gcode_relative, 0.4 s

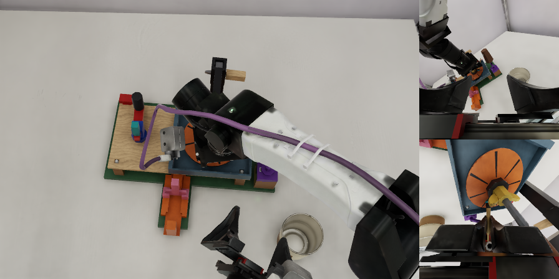R 353 -71 115, 36 -4 -93, 93 12 35, 9. L 160 -86 202, 89 -46 2, -41 -82 -40, 91. Camera -12 22 863, 44 -4 -90, -1 -100 4

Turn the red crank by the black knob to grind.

T1 G91 G1 X-0.8 Y-2.0 Z-8.1 A0.0 B0.0 C0.0 S0.0
